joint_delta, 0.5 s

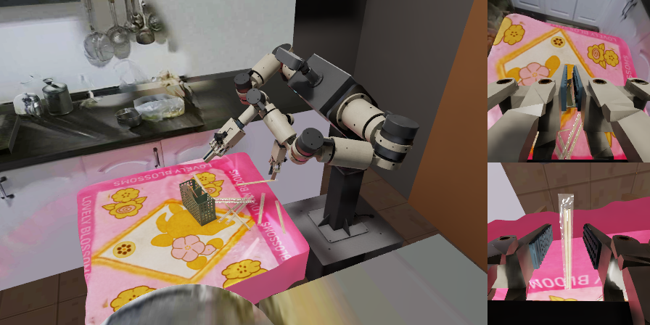R joints 20 114 -14 -80 57 89 -64, 207 -96 40, 21 -3 -98, 13 99 0, 36. L joints -58 106 143 51 -37 -96 117, 574 68 328, 72 -5 -70, 10 -98 17, 6. Camera 851 1239 1125, -29 -77 -56, -94 35 0

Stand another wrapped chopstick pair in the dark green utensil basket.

R444488496533447487470471 L634433371568502370168498
